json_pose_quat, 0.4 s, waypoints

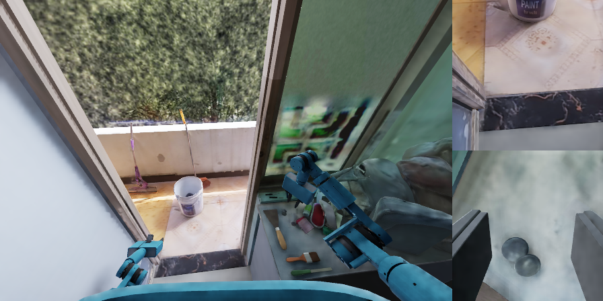R 557 -351 61, 0 0 -100, -81 -59 0, 36. L 512 420 -215, 70 1 -71, 0 -100 -2, 72. Base. Camera 57 0 742, 82 -1 -57, -2 -100 -1
{"right": {"position": [0.557, -0.351, 0.061], "rotation": [0.001, 0.892, -0.452, 0.002], "gripper": 0.036}, "left": {"position": [0.512, 0.420, -0.215], "rotation": [0.008, -0.925, 0.002, -0.381], "gripper": 0.072}, "base": [0.000, 0.000, 0.000]}

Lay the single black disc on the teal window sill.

{"right": {"position": [0.494, -0.341, 0.057], "rotation": [0.001, 0.761, -0.649, 0.002]}, "left": {"rotation": [0.009, -0.924, 0.002, -0.381]}}
